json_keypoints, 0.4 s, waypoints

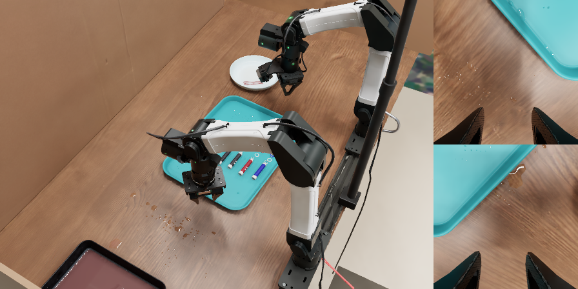R 279 -245 98, -1 -1 -100, 66 -76 0, 39. L 293 252 94, -2 0 -100, -76 -65 2, 40. Camera -74 849 1120, 32 -57 -76, -87 -49 0
{"right": {"points": [280.5, -243.8, 218.0, 260.0, -222.7, 98.0, 298.6, -267.3, 98.1]}, "left": {"points": [296.1, 252.3, 214.3, 270.4, 232.4, 94.9, 316.0, 271.7, 93.7]}}

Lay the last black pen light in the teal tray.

{"done": true}
